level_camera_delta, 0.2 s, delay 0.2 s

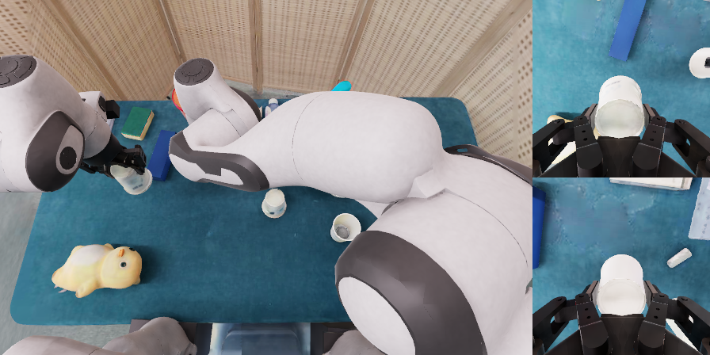R -129 716 346, -1 100 -1, 99 1 11, 56. L -328 613 259, 0 100 0, 99 0 14, 56. Camera 849, 0 93 37, 100 0 0

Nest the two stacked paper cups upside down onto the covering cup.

R503498498500502500501 L500500500
